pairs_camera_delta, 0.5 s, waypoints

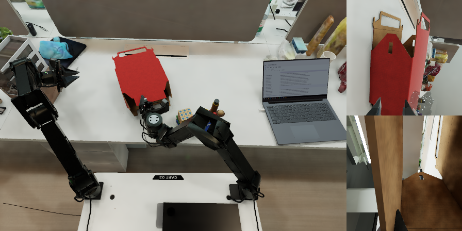R -139 -79 924, -34 -81 48, -3 52 85, 3. L -444 -187 945, 77 -23 60, 33 -66 -67, 22. Camera 869, 2 -53 -85

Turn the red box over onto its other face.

R: position x=-19 y=-1 z=-13 rotation rx=+3.2 ry=+7.6 rz=-4.6 grip=-3 | L: position x=+0 y=+0 z=+0 rotation rx=+0.1 ry=+0.0 rz=+0.1
